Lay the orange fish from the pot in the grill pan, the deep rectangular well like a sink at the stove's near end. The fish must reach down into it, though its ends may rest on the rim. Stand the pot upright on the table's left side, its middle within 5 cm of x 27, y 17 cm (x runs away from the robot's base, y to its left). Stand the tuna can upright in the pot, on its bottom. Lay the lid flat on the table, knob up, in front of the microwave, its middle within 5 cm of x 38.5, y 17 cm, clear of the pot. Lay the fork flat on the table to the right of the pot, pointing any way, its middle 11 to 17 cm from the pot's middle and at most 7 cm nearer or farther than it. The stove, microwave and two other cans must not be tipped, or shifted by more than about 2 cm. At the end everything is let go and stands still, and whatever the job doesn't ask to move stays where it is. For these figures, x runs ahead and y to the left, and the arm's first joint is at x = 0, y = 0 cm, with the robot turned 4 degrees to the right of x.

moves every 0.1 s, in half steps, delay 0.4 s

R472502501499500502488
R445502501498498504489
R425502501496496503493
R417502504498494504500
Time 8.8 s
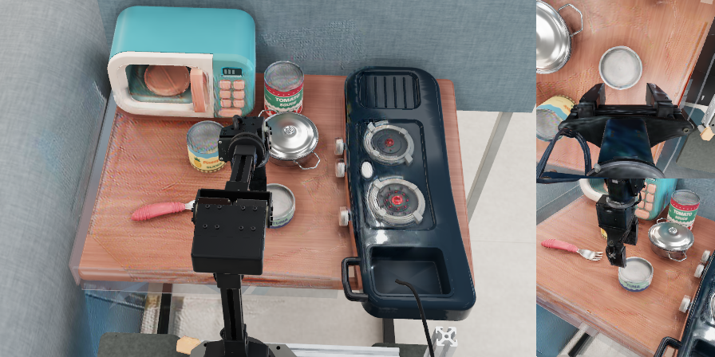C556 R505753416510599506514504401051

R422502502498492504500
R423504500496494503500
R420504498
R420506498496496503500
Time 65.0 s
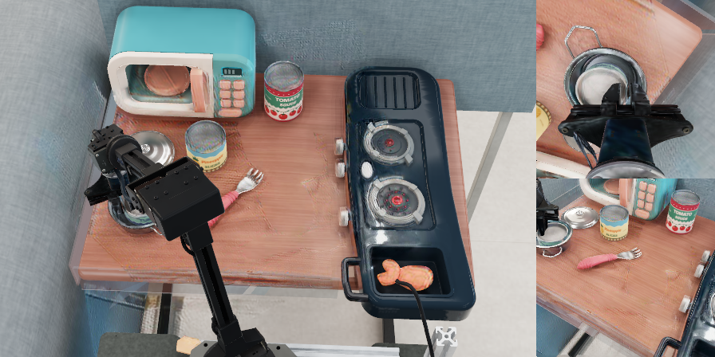C556 R448764413500600497408499462012

R511432506500500500540
R513414509504500502540
R523410508505500503526
R534412509505500503508
R525442509
R511472510505500503500
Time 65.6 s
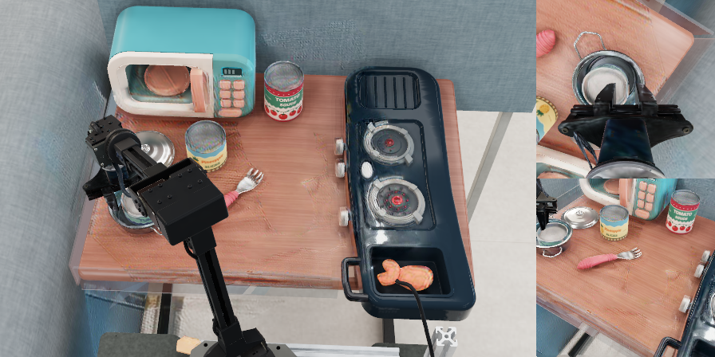C556 R449757412502600494408500462034

R504488505
R503488504
R503490504
R503490504
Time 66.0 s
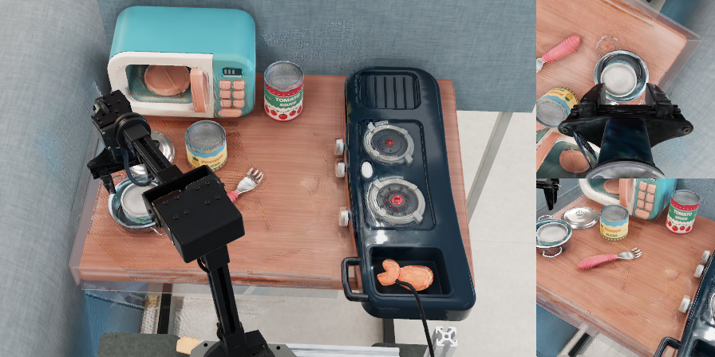C556 R453745412501600496407500462050

R503492504
R503494504
R501496503
hold
hold
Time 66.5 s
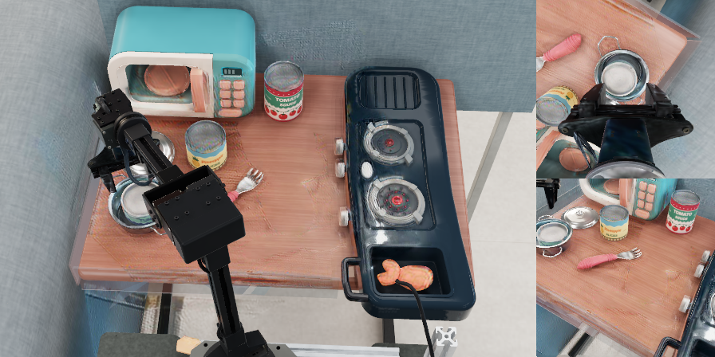C556 R453745412501600496408500461050

hold
hold
hold
hold
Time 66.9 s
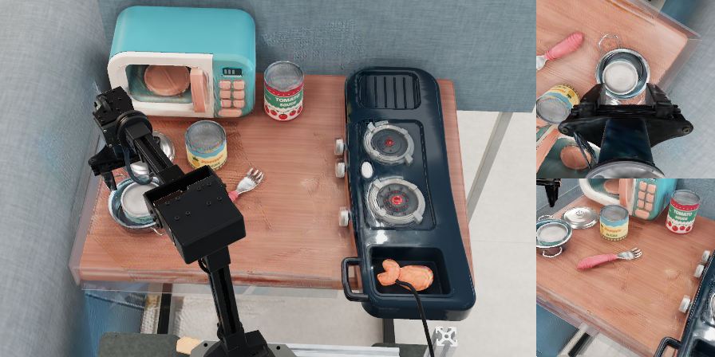C556 R453744413501600497408500461050

hold
hold
hold
hold
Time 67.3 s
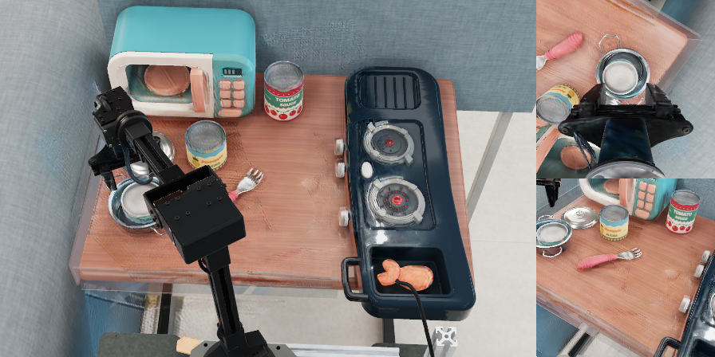C556 R453744413501600497408500461050

hold
hold
hold
hold
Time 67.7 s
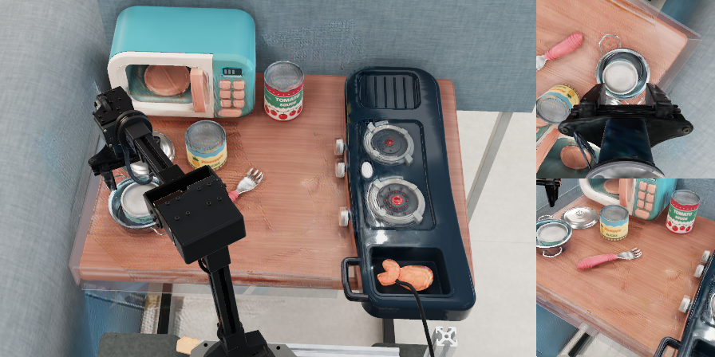C556 R453744413501600497408500461050

done
